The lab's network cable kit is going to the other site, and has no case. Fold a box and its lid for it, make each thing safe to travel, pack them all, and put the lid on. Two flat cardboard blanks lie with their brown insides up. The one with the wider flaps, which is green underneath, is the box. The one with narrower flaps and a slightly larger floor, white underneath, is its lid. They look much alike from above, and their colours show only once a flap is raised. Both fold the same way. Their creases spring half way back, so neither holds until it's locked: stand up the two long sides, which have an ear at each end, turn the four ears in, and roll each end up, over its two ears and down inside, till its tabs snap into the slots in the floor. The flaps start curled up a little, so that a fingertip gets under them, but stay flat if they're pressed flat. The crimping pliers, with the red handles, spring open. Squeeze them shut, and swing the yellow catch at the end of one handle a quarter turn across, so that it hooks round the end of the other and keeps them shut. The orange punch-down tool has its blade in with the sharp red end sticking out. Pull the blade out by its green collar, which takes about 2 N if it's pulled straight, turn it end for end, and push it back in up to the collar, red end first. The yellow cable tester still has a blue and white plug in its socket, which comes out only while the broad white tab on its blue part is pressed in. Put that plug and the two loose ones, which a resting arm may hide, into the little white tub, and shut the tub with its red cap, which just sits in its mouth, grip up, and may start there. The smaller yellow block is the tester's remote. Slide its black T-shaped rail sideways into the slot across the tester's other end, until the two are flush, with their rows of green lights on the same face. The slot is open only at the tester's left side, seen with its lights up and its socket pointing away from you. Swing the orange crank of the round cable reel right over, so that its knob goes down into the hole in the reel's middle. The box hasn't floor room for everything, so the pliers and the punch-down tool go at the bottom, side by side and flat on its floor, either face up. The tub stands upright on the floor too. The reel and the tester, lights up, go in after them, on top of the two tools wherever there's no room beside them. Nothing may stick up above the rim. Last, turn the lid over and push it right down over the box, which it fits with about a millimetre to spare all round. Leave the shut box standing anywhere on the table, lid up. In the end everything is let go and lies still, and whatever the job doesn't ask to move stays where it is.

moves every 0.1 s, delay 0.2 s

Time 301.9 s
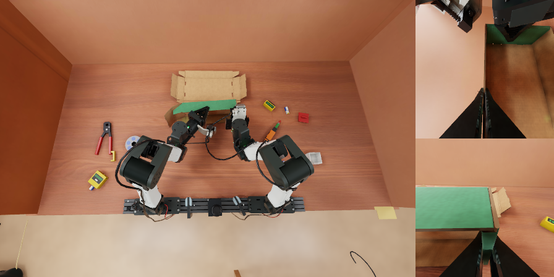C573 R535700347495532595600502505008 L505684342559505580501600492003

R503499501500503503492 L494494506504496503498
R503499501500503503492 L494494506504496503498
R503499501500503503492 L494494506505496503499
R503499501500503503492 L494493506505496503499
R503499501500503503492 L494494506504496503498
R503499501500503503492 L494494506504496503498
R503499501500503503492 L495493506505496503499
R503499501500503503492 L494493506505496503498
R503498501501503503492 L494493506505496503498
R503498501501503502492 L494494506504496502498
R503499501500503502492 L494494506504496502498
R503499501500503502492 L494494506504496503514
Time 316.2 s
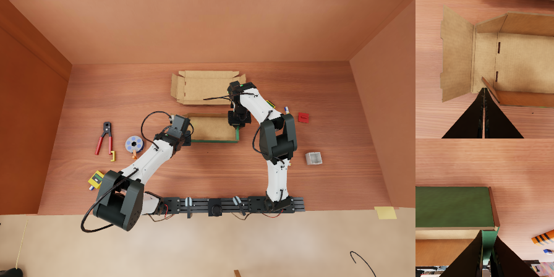C573 R540713327502598478600497497008 L472709317500592540600498505000

R496509491495495502492 L503466506500502499500
R496509491495495502492 L502471514495502499500
R496509491495495502492 L501481530491501499500
R496509491495495502492 L500496532490501500500
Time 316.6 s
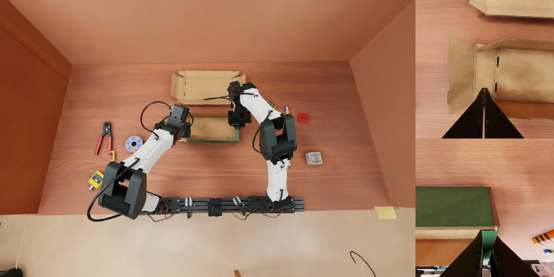C573 R540713327502597478600497497008 L472704323499593537600499504000

R496509491495495502492 L500512529487502500500
R496509491495495502492 L501513529486502500500
R496509491495495502492 L501509537487502499500
R496509491495495502492 L502515537487502499500
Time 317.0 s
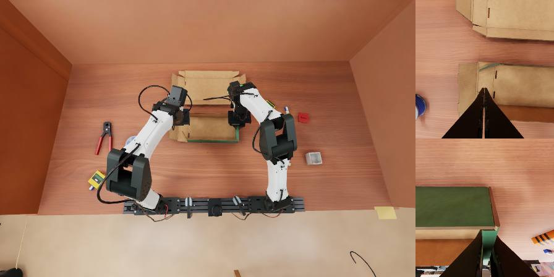C573 R540713327502597478600497497008 L471699334499596529600500505000

R496509491495495502492 L502522537487502499500
R496509491495495502492 L503522523490502499500
R496509491495495502492 L503533506492501499500
R496509491495495502492 L504541491493501499500
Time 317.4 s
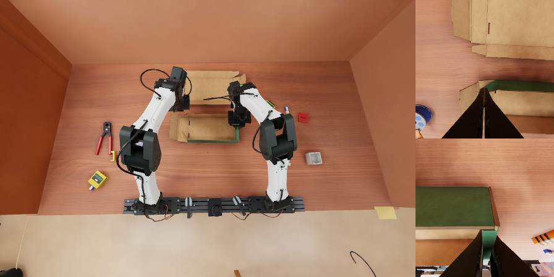C573 R540713327502597478600497497008 L471700348499598519600500504000

R496509491495495502492 L504545486492501500500
R496509491495495502492 L505536471492501500500
R496509491495496502492 L507520462494501500500
R496509491495496502492 L507509455496500500500
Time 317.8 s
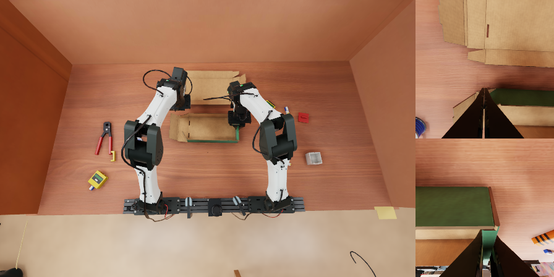C573 R540713327502597478600497497008 L471707350500598518600499504000

R496509491495495502492 L508495457
R496509491495495502492 L508494458
R496509491495495502492 L505500457
R496509491495496502492 L505485472499499500500
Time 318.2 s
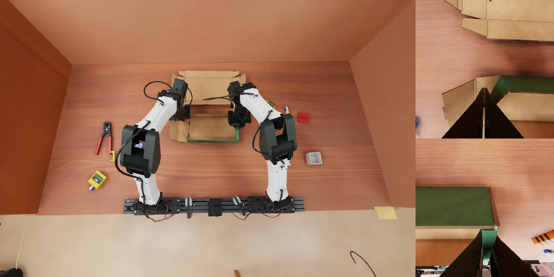C573 R540713327502597478600497498008 L471710339500599516600499503000

R496509491495496502492 L506466488
R496508491495496502492 L499456495502500497500
R496509491495495502492 L494453499505501493500
R496508491495495502492 L483470489505503488500
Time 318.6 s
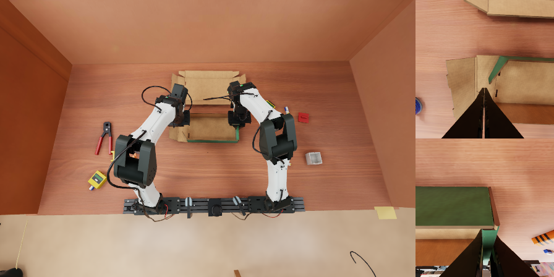C573 R540713327502597478600497498008 L471705331500599514600500503000

R496508491495496502492 L473487482503504484500
R496509491495496502492 L480502478499505487500
R496508491495496502492 L485509479498508485514
R496508491495495502492 L486508483500509481506
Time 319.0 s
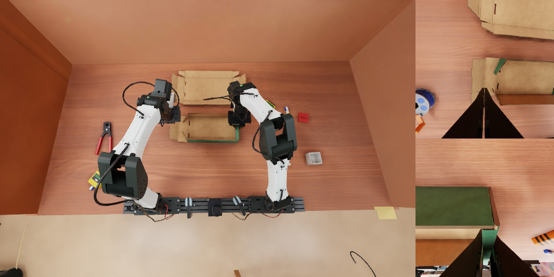C573 R540713327502597478600497498008 L463693330510597522599489505000

R496508491495495502492 L482513483498509477500
R496508491495496502492 L483517484496510475500
R496508491495496502492 L489514492498512475506
R496508491495496502492 L493513496499512477506
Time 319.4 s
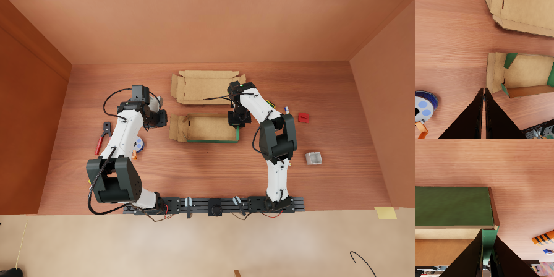C573 R540713327502597478600497498008 L452695327529593523595470502003

R496508491495495502492 L497507501501510480500
R496508491495495502492 L498501504503509482500
R496508491495495502492 L499501503503507484500
R496508491495496502492 L499505500501506485500
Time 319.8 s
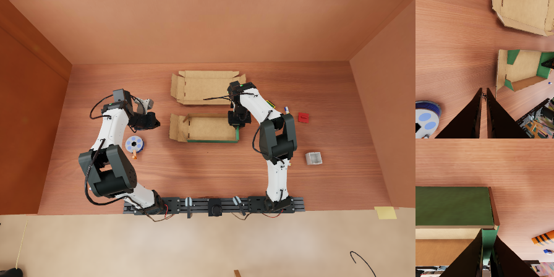C573 R540713327502597478600497498008 L447698327546586521588454495007

R496508491495496502492 L500506499500505487500
R496508491495496502492 L501506500500505488500
R496508491495495502492 L502505499500504490500
R496508491495495502492 L506506497499503493500
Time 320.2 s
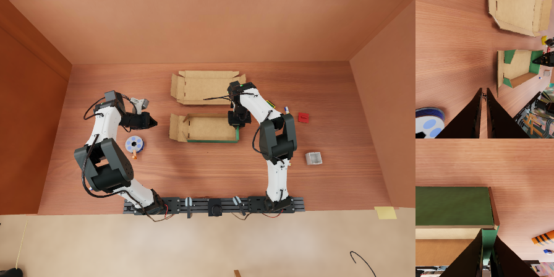C573 R540713327502597478600497498008 L444698327555581520584446492007

R496508491495496502492 L509506495498503495500
R496508491495496502492 L510506494497502495500
R496508491495496502492 L510507494496502495500
R496508491495495502492 L510506494496502495500
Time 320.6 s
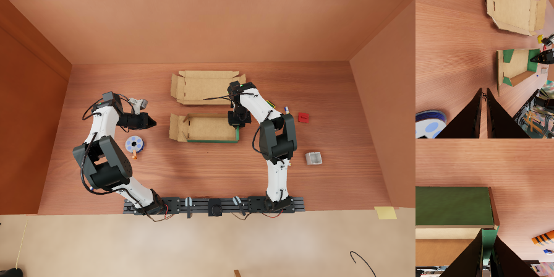C573 R540713327502597478600497498008 L444699327557579520582444489007

R496508491495495502492 L510506494496501495500
R496508491495496502492 L509506494496501495500
R496508491495496502492 L509506494496501495500
R496508491495496502492 L510507495496501495500
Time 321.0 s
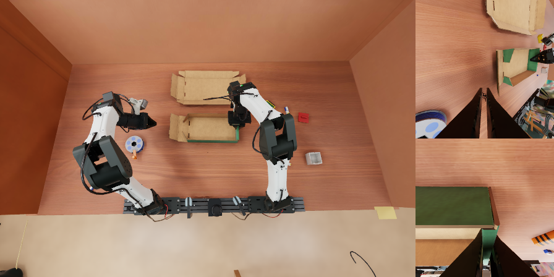C573 R540713327502597478600497498008 L444699327557579520582444489007

R496508491495495502492 L509507495496501495500
R496508491495495502492 L509506494496501495500
R496508491495495502492 L509506494496501495500
R496508491495496502492 L509506495496501495500
R496508491495496502492 L509506495496501495500
R496508491495496502492 L509506495496501495500
R496508491495495502492 L509506495496501495500
R496508491495495502492 L514519500498503487500
R496508491495496502492 L516532507500506480500
R496508491495496502492 L522540502499507480500
R496508491495496502492 L523537499500506483500
R496508491495495502492 L522524497502504488500
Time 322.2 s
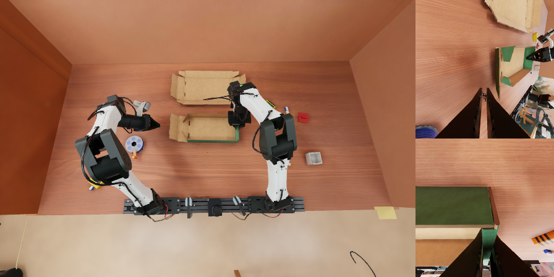C573 R540713327502597478600497498008 L447706326567573514574434489007

R496508491495495502492 L520511495501502491500
R496508491495496502492 L518500496500501495500
R496508491495496502492 L526496497500501498509
R496508491495496502492 L534497496499500501509
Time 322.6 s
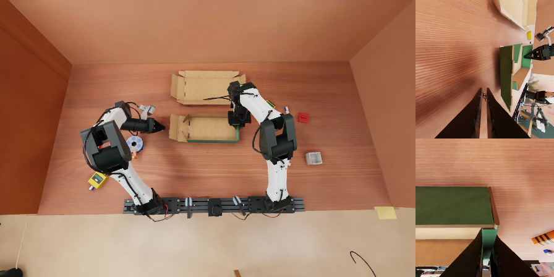C573 R540713327502597478600497498008 L451713327575565514567427486007

R496508491495495502492 L538490494498499503516
R496508491495495502492 L534482495497497505512
R496508491495496502492 L530480496497496507516
R496508491495496502492 L530481496497495509511
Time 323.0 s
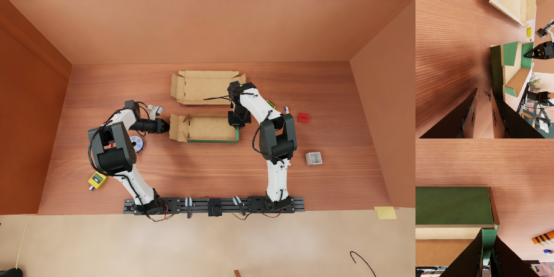C573 R540713327502597478600497498008 L461713327574566513567428482024

R496508491495496502492 L533486494496495507511
R496508491495495502492 L533489493496495505506
R496508491495495502492 L533495493496495506506
R496508491495496502492 L531498493496495507500
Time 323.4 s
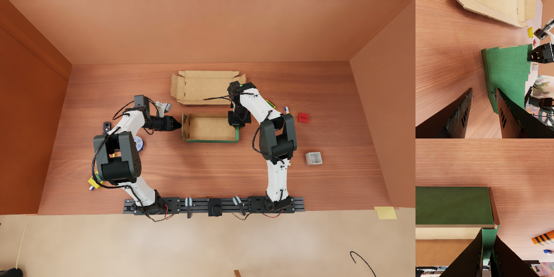C573 R540713327502597478600497498008 L470707328568572515573434482041

R496508491495496502492 L528501493496493512500
R496508491495496502492 L525503493497492515500
R496508491495495502492 L516506494497492517500
R496508491495495503492 L506508496498491517500
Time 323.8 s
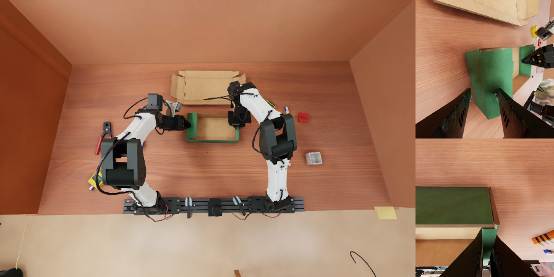C573 R540713327502597478600497498008 L482706327560578516580442484045

R496508491495495503492 L503505500500491516500
R496507491496495503492 L504501503502492516500
R496507491496495503492 L504504503501493515500
R496507491495495503492 L504507503501494514500
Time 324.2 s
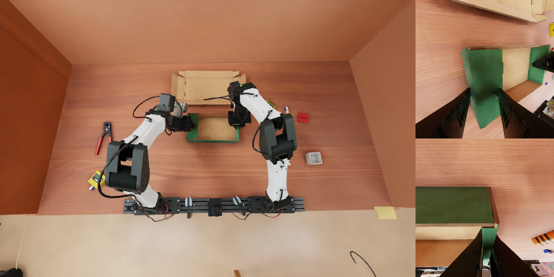C573 R540714327502597477600497497008 L484709327547586518588454489045

R496507491495495503492 L504509502500495514500
R496507491496495503492 L503513502499495514500
R496507491496495502492 L502515501499494516494
R496507491496495502492 L501518499498494517494
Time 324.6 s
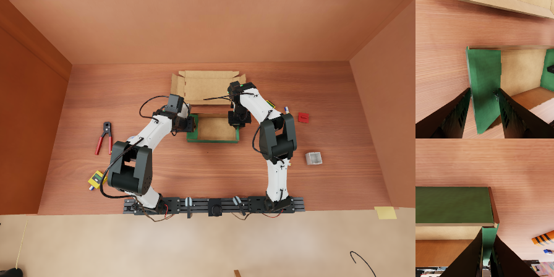C573 R540714327502597477600497497008 L484710327533592520594468492046

R495507491496495503492 L499518498499494518488
R495507491496495503492 L498519498499494517491
R495507491496495503492 L499515497498495512495
R495507491496495503492 L498513497498496509485
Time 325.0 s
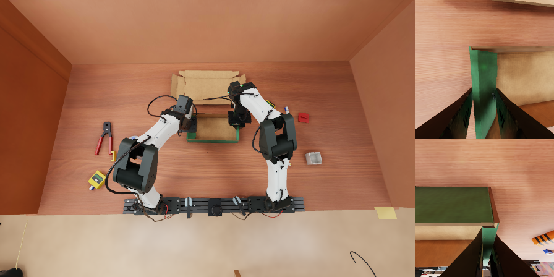C573 R540714327502597477600497497008 L482715328513597522599488497033

R495507491496495503492 L496510498499496509485
R496507492496495502492 L497510498499497508492
R496507492496495502492 L498506498500497506500
R496507492496495502492 L496503499501498504500
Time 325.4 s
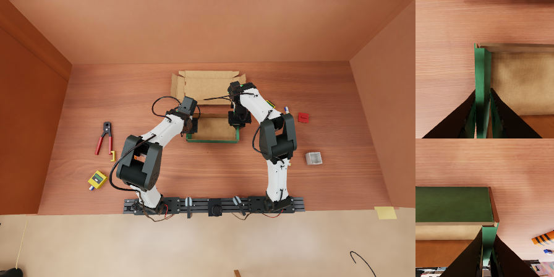C573 R540714327502597477600497497008 L480716328504597522600496499019

R496506492496495502492 L496503499501498503500
R496507492496495502492 L497503499500498503500
R496507492496495502492 L497503498500498503500
R496506492496495502492 L497503499501498503500
R496506492496495502492 L497503499501498503500
R496507492496495502492 L497503498500498503500
R496507492496495502492 L497504498500498503500
R496506492496495502492 L497503499501498503500
R496506492496495502492 L497503499500498503500
R496507492496495502492 L497503498500498503500
R496507492496495502492 L497503499501498503500
R496506492496495502492 L497503499501498503500
R497506492496495502492 L497503498500498503500
R496506492496495502492 L495505497500498503482
R496506492496495502492 L493507496499498503482
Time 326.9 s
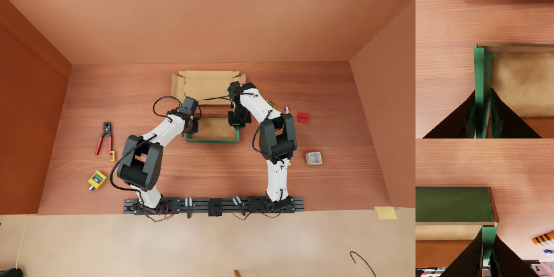C573 R540714327502597477600497497008 L480716328503597522600497500018

R496506492496495502492 L496508495498499501493
R496506492496495502492 L496507496498499501493
R496506492496495502492 L498507495498499501493
R496506492496495502492 L499505497500499501493
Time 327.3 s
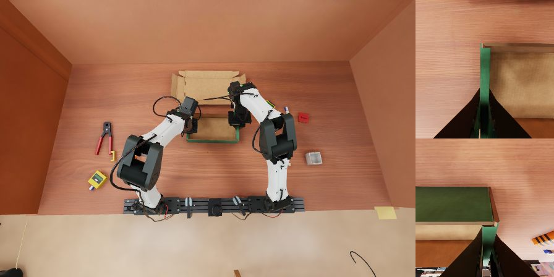C573 R540714327502597477600497497008 L479717328500597522600500500008

R496506492496495502492 L500503499
R496506492496495502492 L499503498
R496506492496495502492 L499503499
R496506492496495502492 L499503499
R496506492496495502492 L499503499
R496506492496495502492 L499503499
R496506492496495502492 L499503499
R496506492496495502492 L499503499
R496506492496495502492 L498503499
R496506492496495502492 L498503499
R496506492496495502492 L499503498
R496506492496495502492 L499503498
R496506492496495502492 L499503499
R496506492496495502492 L499503499
R501499501501501500492 L499503499500498500514
R505491510505506498492 L499503499500498500505
R504491510505506498492 L499503498500499500514
R501492508504505499492 L498503497499499501508
R501492508504504499492 L498503496499500501506
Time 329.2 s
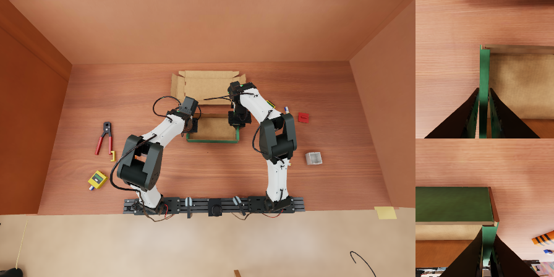C573 R540714327502597477600497496008 L479716329501597523600499501018

R500492508504503500492 L498503496
R500492509504503500492 L498503496
R500492508504503500492 L498503496
R500492508504503500492 L499488494500499501500
R500492508504502500492 L500473493
R500492508504502500492 L502458494503499500500
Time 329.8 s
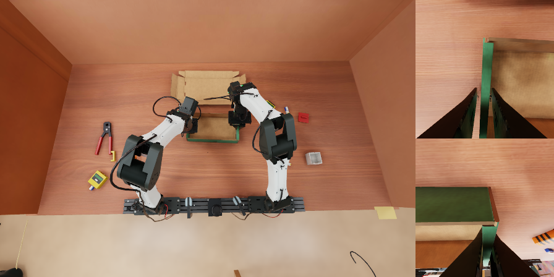C573 R540714327503597477600496495008 L479717328501597523600499501024

R500492508504502500492 L506456504507500498500
R500492508504502500492 L509447511510503498500
R500492508504502500492 L508444509508506501500
R500492508504502500492 L508446508507507502500
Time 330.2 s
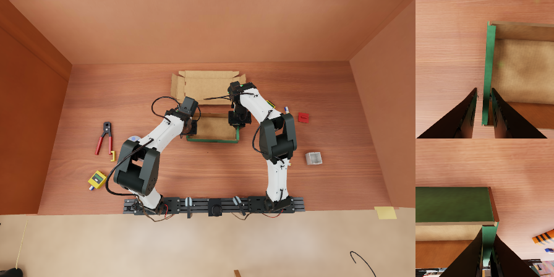C573 R540714327503597477600496495008 L479710324500598520600500501024

R498489496501499501492 L509454513508510503500
R497487481497495502492 L509464515508512504500
R495485468493491503492 L509472514506513505500
R494483459491488504492 L508476514505514506500
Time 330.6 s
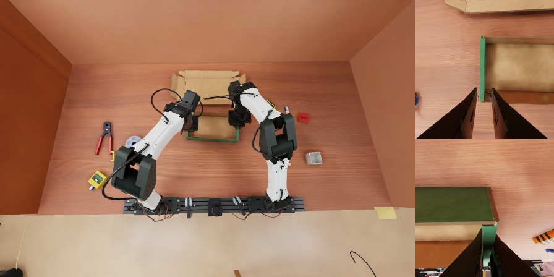C573 R540714328503598478600496494008 L481699326498598522600503494024

R494484453493490505492 L509479515505516507500
R494487448496492505492 L509485515505518508500
R496489448498494505492 L509488514504518509500
R497490449498495505492 L508488514504518509505
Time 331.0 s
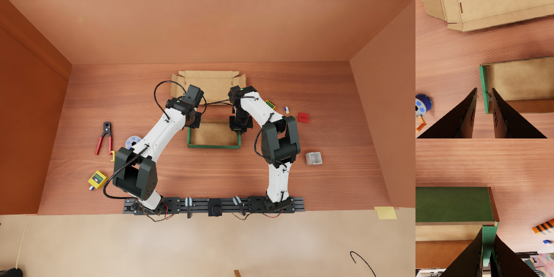C573 R542712318505596472600494497008 L483694328497597525598507483024

R498491448498496505492 L509488515505518508505
R497491447498497505492 L509488515506518508500
R495491461498497505492 L507490512505514507500
R495492462498497505492 L508490513505514507500
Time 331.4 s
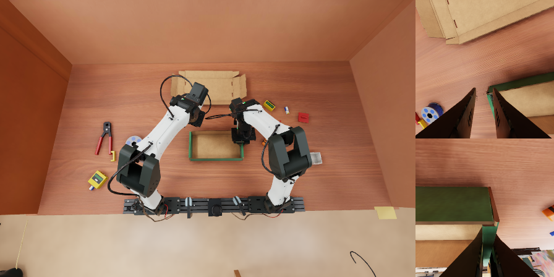C573 R544711303506596472600494500008 L486693332495596528593514468028

R496495457498497505492 L509490515506515507500
R498495447497497505492 L511490517506517507500
R496494461498498505492 L508490514505513505500
R497495462499498505492 L509490515505515506500
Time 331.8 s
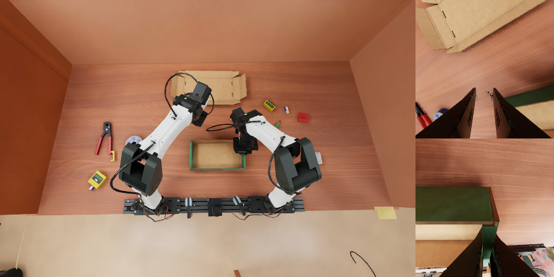C573 R545711292506596473600494501008 L487692334493595531587521456028

R498497457499499505492 L510490516506518507500
R499496456498498504492 L511491516506517507500
R497501467499498504492 L512491516506520509506
R496508475499499504492 L513491518507522510506
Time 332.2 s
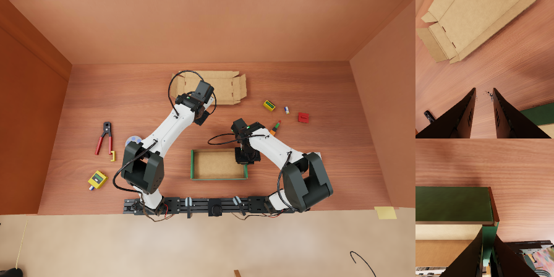C573 R547710280506596474600494500008 L490692337493593535578527443028

R496513476498498504492 L515491520508525511506
R497514476497498504492 L514491520507526512500
R497509480497497503492 L514492520507526513500
R498503483497497502492 L515492520507527513500
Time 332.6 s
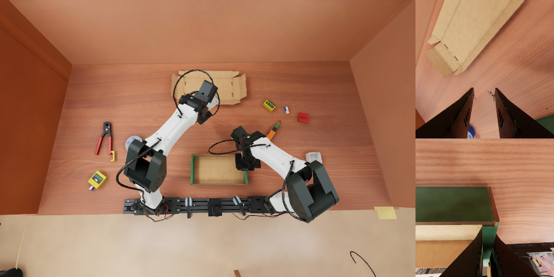C573 R547713277504597477600495499008 L493692341493591540564535432036

R499504483496497502492 L516494520507527513500
R499504484496497502492 L516495521507527513500
R499504484496497501492 L517498521507527512506
R500504484496497501492 L518501521506527512506
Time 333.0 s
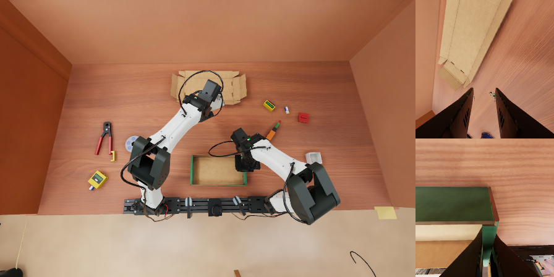C573 R546714276503597478600496498008 L497693346494588546541545420036

R500504484496497501492 L516505518505523511500
R499504484495497501492 L513507515504518508500
R499504484495497502492 L511506512503513506500
R499504484495497502492 L509505509502510504500
